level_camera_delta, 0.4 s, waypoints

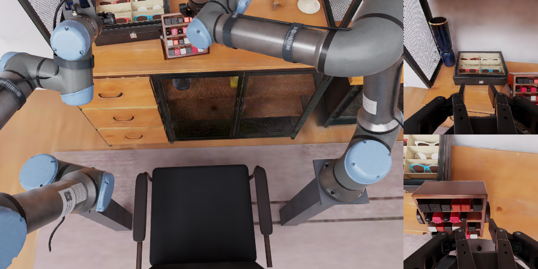R -27 863 845, -5 93 36, 99 0 14, 39. L -328 704 695, -12 58 81, 99 0 15, 40. Camera 1078, -2 91 40, 100 2 0

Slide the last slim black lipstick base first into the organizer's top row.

R506458460500500500501 L500500500500500500499
